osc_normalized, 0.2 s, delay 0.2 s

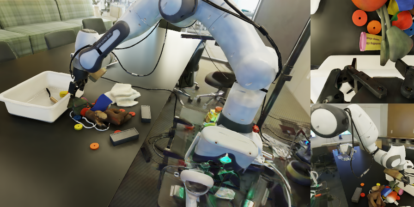R 757 -72 81, 24 4 -97, -14 99 1, 82. Camera 182 641 604, 17 -83 -52, -95 -28 14

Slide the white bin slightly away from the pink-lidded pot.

[0.000, 0.000, 0.000, 0.000, 0.000, 0.000, -0.96]
